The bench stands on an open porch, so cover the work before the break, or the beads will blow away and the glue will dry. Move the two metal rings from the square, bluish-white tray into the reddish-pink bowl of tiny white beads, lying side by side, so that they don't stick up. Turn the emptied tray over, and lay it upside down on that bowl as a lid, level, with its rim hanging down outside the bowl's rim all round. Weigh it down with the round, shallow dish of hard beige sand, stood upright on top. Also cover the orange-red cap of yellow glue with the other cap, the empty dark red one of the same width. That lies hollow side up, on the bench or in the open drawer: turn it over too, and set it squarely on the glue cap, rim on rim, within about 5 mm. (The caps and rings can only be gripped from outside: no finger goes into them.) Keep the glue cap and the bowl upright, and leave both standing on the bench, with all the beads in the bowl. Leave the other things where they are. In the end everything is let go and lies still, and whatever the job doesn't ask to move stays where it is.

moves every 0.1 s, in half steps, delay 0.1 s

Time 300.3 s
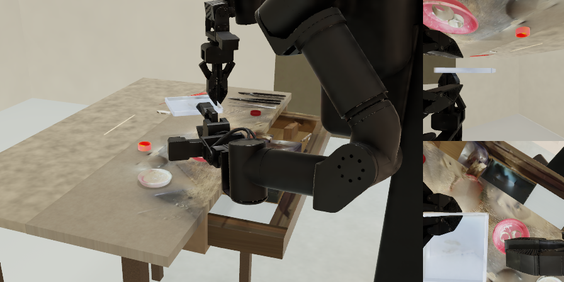C522 R505607581500600500403500474005e579530622 L493607554473499596500400499051e566583432

hold
hold
hold
L494500519500500500486
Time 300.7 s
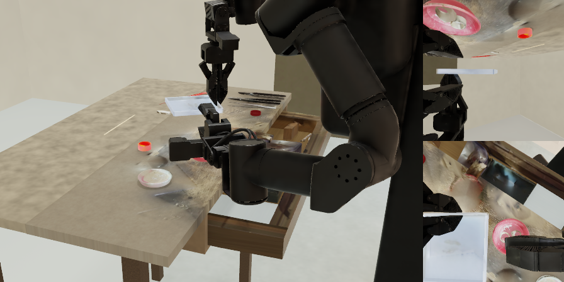C522 R505607581500600500403500474005e579530622 L495608554475500597500400500051e564583431

L488500538500500500486
L484496543502500501489e458522508
L486494539502500501495e450516499
L496498532
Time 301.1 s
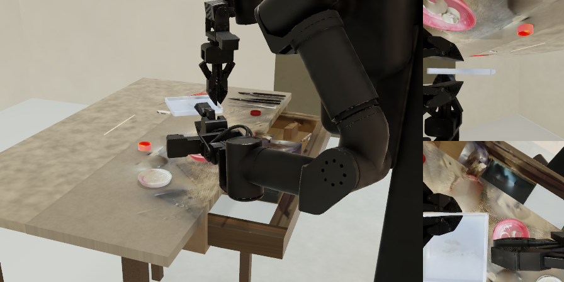C522 R505607581500600500403500474005e579530622 L492608560474500596500400500038e560586433

L494496525
L493498517e467504492
L495498511e463500484
L505502506497504501464
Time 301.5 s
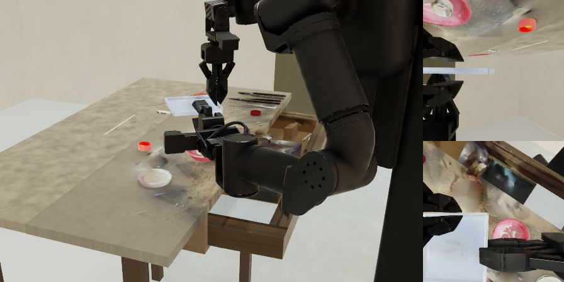C522 R505607581500600500403500474005e579530622 L490607564474500596500400499037e555588433

L501500503500502500464
L499498502500500500474
L499500502500500500490
L499500502500500500490
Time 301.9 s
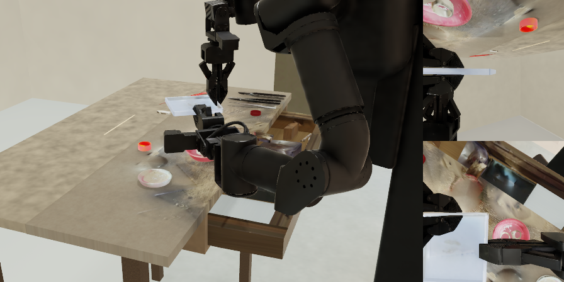C522 R505607581500600500403500474005e579530622 L491607564475500597500400500012e552587432

L500500500500500500490
R500500500500500500518
R500500500500500500518
R500500500500500500515
R500500500500500500506
hold
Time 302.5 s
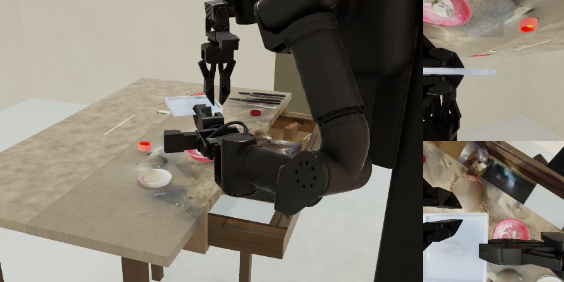C522 R505607581500600500403500474021e579530622 L491607564475500597500400500012e552587432

hold
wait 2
R512474502
R523448505
R539464516499500502529 L500500500488500544490
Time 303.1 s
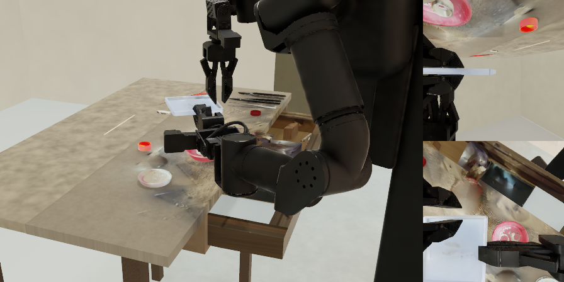C522 R506606581501600500403501474022e579530623 L491607564475500597500400500012e552587432

R556494522499500502529e559484525 L500500500479500588490e481494486
R560514536500498500521e566490523 L504494501478502598490e478494485
R555518546502494501507 L508496502476502597490
R541522557500492500500 L505494504476502597490
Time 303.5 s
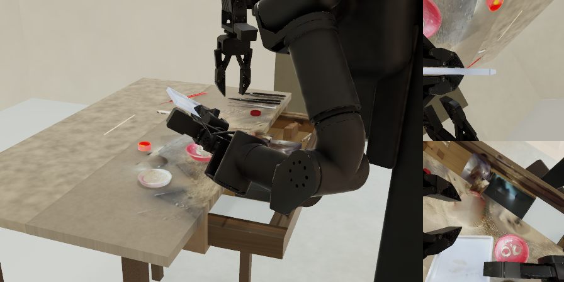C522 R517603587500600500404500472049e591526627 L490608564474500597558420515012e549587430

R533524563500490500500 L505498504474502595490
R518516543 L501498503487502555490
R518518541501496498500 L501500503486500557490
R521524553501490498500 L502498501477500587490
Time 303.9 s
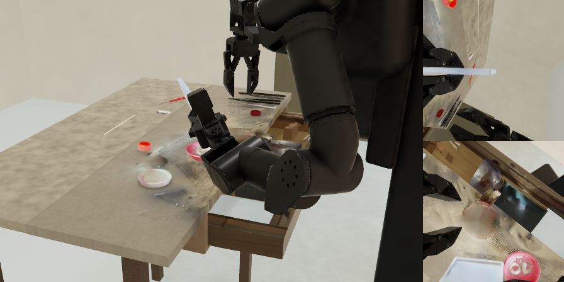C522 R523606596499600501406499466050e601526630 L491608564475500597592469524012e546587429

R518520543 L502498501487502555490
R518518541498496499500 L499498502487502555490e489502503
R523522553498490499500 L499500502477500585490e485502500
R520520544 L494496500487500555490
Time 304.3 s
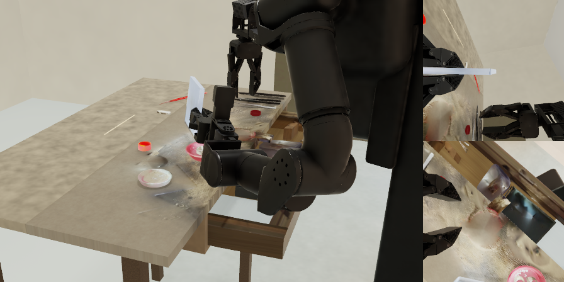C522 R526609606499600500409499459050e606527630 L491608565475501597594524524012e543587428

R518520541501496498500e519514500 L496496499486502557490
R523524553500488500500e523516499 L498496499479500588490
R518518541 L498494499487500555490
R517516541500496500500 L497494501486502557490
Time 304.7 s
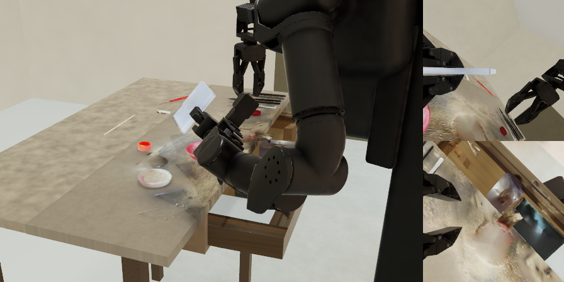C522 R530613615500600500411500454050e610528630 L491608564475501597571568518012e540586427

R521520553500490500500 L497496501479502588490
R518516543 L496492501487500555490
R518518541499496497500 L500492500487500555490
R523524553498490499500 L502496501479500588490
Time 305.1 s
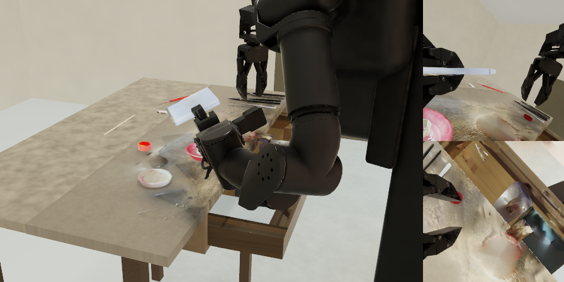C522 R533616623499600500414500449050e612529630 L490608564475501597531595508012e537585425

R518520541 L504496501487502555490
R521518540501496498500 L513504473491502510490
R526522552500490500500 L517516445488500498490
R519518540 L515516459490500497490
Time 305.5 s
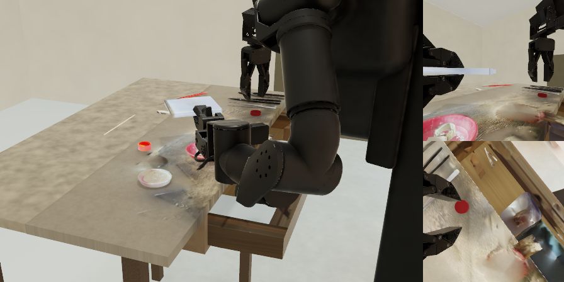C522 R537619633499600500417499444050e612529630 L491608561475503597500600497012e536582422

R508508513e501512498 L518518457490502497490
R502504501e501512498 L518516443489502496490
R501504498 L514514456490500497490
L514514461490500497490
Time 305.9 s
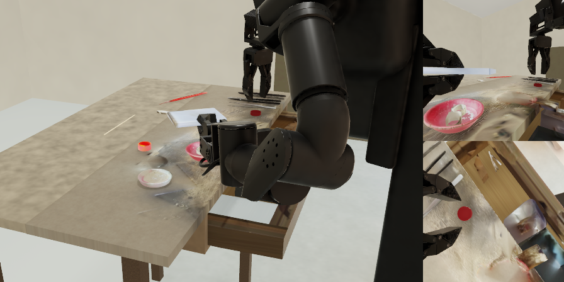C522 R538621636499600500418499443050e613530630 L494611552475510596502599490012e538575414

L515514459490500497490
L516516457490502497490
L510510474494502498490
L508506480494500498490
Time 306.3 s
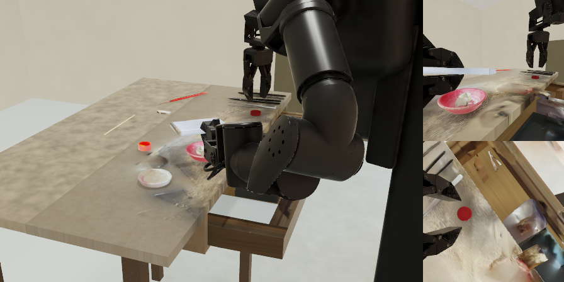C522 R539621636499600500418500443050e613531630 L497614544475516595504599484012e539568409

L508504480
L509506478496500499490
L506506481496502499490
L504504487496502499490
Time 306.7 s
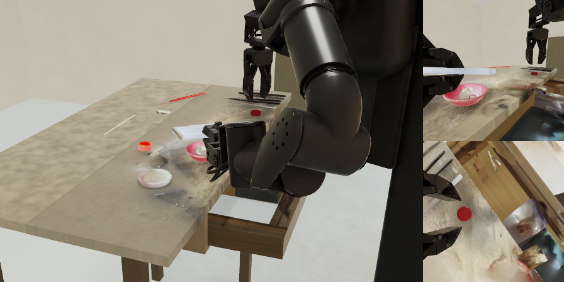C522 R539621636500600500418500443050e613531630 L498615540475519595505598482012e540565406

L505502489
L505502489498500499490
L505502489
L505502491497500501490
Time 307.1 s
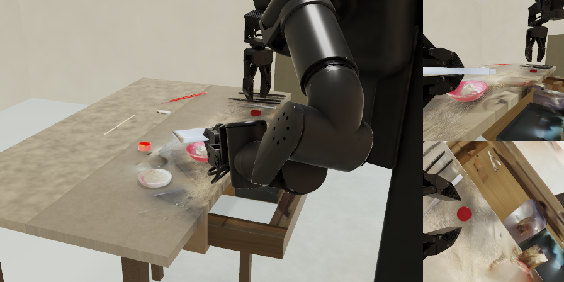C522 R539621636500600500418500443050e613531630 L499616538475521595506598480012e540563405

L502502492
hold
hold
hold
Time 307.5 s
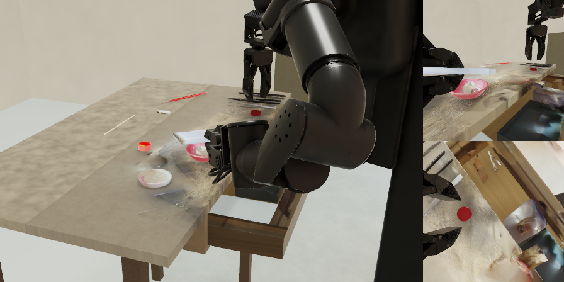C522 R539621636500600500418500443050e612531630 L499616536475522594505598478012e540562404

hold
R498522499
R497546497
R500550494 L502514501
R502546494 L499530502
R501536496 L499532502
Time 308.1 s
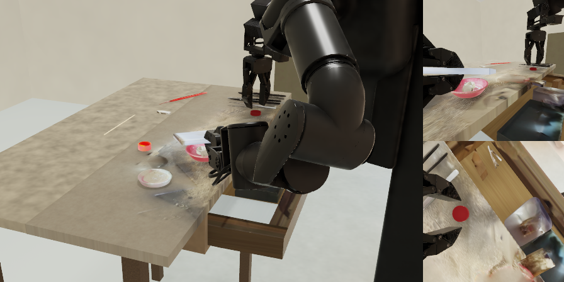C522 R538629636499600500418499443050e611533630 L499618536475522594505598479012e540562404

R502530494 L499524502
R501520496 L499514502
R499512496 L499510502
R499506497501500498473 L499504502501500498514
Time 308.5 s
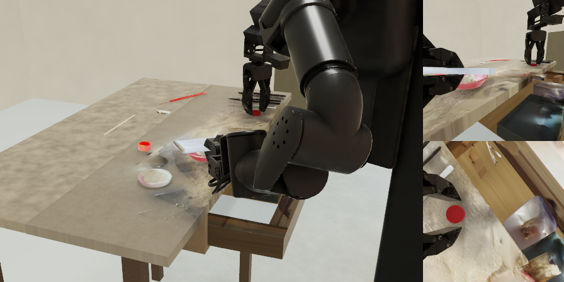C522 R538633636499600500418500443050e610535629 L499622536475522594505598478012e540564406

R499504497500500500473 L501502503499500497514
R499504496500500500480 L499500502500500500511
R501502496498500499490 L499500502500500500505
R501502496498498499490
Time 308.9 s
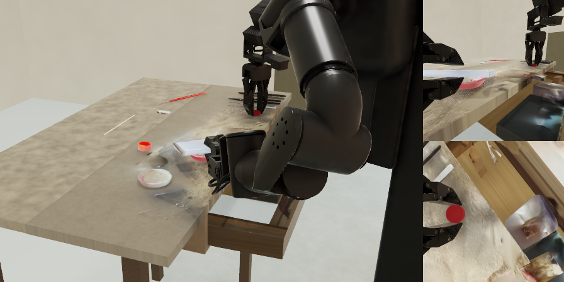C522 R538634636499600501417500443033e610535629 L499623536476522594506597478023e540565406

R501504498500498500490
R501502498
R499472496 L500512500489500496500
R500442494 L500522500477500495500
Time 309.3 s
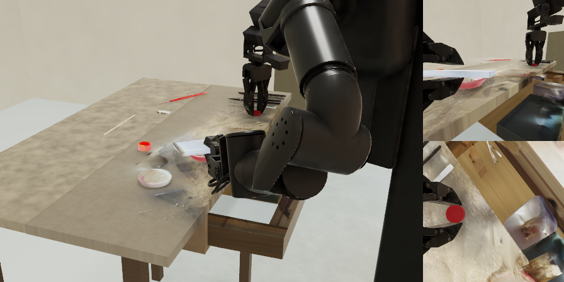C522 R539633636500600500418500443033e610535629 L499624536476525594507597476024e540565406

R493442502 L499512502482502497500
R482450490495500511490 L501514503480502496500
R479454474486498517490 L499524502473500494500
R475460467480496525490e534502498 L501510490482500497500
